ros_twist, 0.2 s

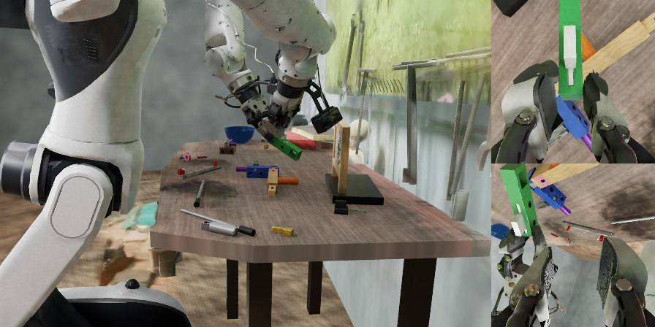R 399 -96 178, -9 55 -83, -73 -60 -32, 38. L 408 40 138, 50 -31 -81, -72 -67 -18, 19. Camera 214 -1083 336, 10 97 -24, 99 -11 0

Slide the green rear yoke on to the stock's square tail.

right_twist: {linear: {x: 0.002, y: -0.016, z: 0.034}, angular: {x: -0.08, y: 0.53, z: -0.46}}
right_gripper: {position: 0.039}
left_twist: {linear: {x: -0.081, y: -0.183, z: 0.075}, angular: {x: 0.25, y: 0.21, z: -0.41}}
left_gripper: {position: 0.000}
